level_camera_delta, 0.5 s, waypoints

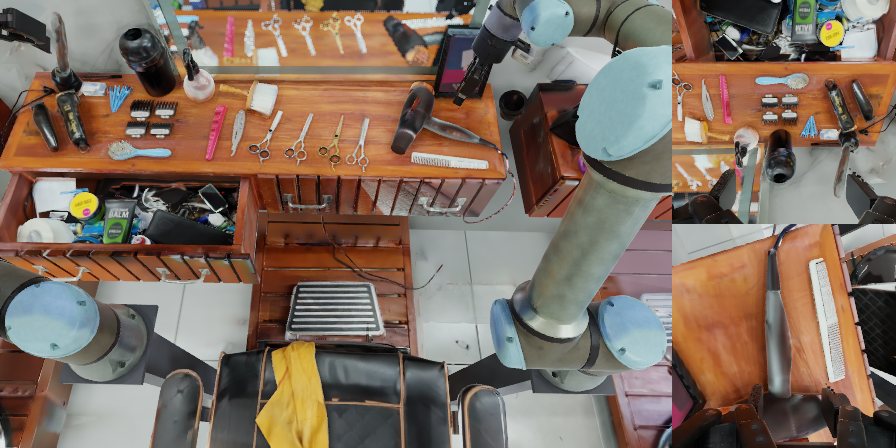R 315 793 730, -25 96 -16, -36 -24 -90, 51. L -487 502 552, 2 88 48, -100 0 3, 88. Camera 925, 2 90 44, 100 -2 0

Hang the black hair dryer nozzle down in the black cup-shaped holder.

R470590504487498505501
